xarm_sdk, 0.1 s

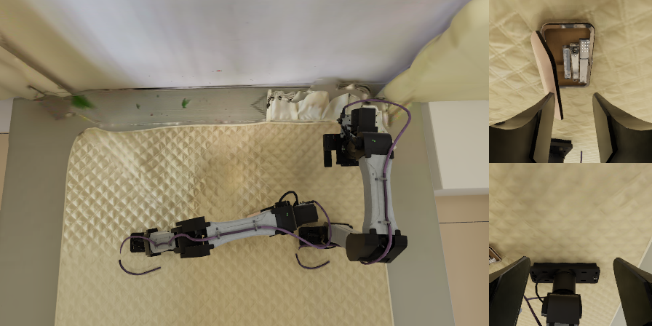R 242 -329 187, 16 0 -99, 0 -100 0, 86. L 60 -93 81, 2 -4 -100, -96 -29 0, 39. Camera 70 -11 1111, 19 -1 -98, -3 -100 0
right.set_servo_cartesian([242.2, -329.0, 186.9, -179.7, -9.2, -0.2])
right.set_gripper_position(840)
left.set_servo_cartesian([59.5, -93.5, 81.4, -179.9, -2.5, -73.0])
left.set_gripper_position(378)

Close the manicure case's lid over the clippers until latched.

right.set_servo_cartesian([242.2, -329.0, 186.8, -179.7, -9.2, -0.2])
right.set_gripper_position(850)
left.set_servo_cartesian([42.7, -96.4, 51.4, -179.6, 0.2, -72.0])
left.set_gripper_position(381)
